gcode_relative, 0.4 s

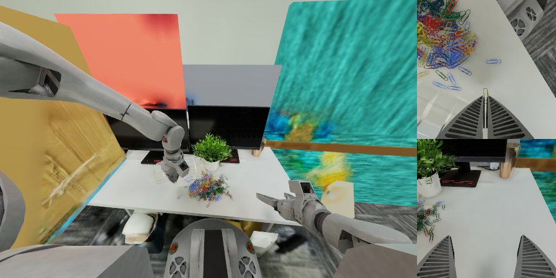R 198 -264 106, 74 3 -67, 2 -100 -2, 119. L 308 214 72, 13 15 -98, -75 67 0, 4. Base. Camera -122 29 603, 85 -1 -52, 0 -100 0

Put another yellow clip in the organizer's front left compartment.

T2 G91 G1 X14.5 Y32.5 Z8.7 A-2.2 B1.3 C14.9 S2.1
